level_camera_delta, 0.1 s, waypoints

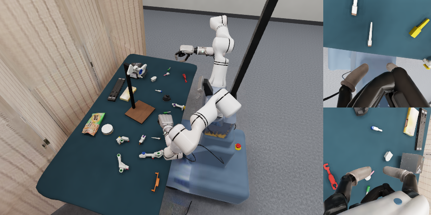R 128 816 1163, -54 82 -18, -84 -53 12, 21, tips 14 96 117, 4 118 149, -8 77 94, -25 82 78, -43 76 77. L 35 943 638, 33 91 23, -10 -21 97, 29, tips 19 94 118, 44 120 142, 34 76 79, 51 74 70, 61 81 51. Camera 1053, 0 76 64, 100 0 0

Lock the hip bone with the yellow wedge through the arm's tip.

R500500499500500500508t500500499i500499500 L499504521496512502505t499501498i500499500
